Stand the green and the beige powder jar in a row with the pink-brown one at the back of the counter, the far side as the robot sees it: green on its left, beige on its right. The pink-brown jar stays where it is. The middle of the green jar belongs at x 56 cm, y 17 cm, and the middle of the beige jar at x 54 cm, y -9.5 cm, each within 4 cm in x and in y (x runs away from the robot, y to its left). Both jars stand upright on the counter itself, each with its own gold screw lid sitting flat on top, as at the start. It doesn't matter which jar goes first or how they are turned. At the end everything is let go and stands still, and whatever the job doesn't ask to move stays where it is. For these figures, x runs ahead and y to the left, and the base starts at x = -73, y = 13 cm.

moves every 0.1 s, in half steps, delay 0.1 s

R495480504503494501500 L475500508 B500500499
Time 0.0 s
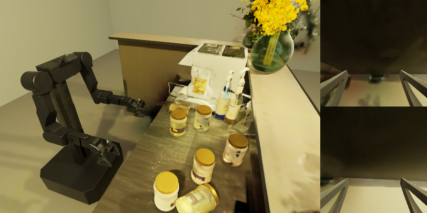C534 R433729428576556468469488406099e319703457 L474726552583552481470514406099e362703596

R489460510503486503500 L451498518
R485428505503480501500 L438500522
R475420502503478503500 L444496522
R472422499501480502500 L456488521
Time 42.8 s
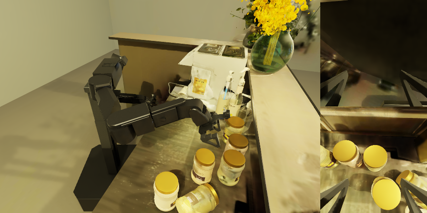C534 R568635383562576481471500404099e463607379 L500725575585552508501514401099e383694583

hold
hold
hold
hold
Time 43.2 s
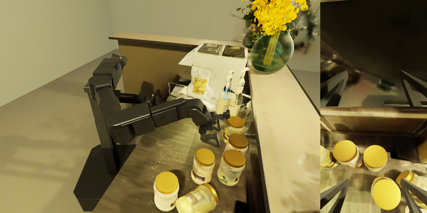C534 R568635383562576481471500404099e463607379 L500725575585552508501514401099e383694583

done
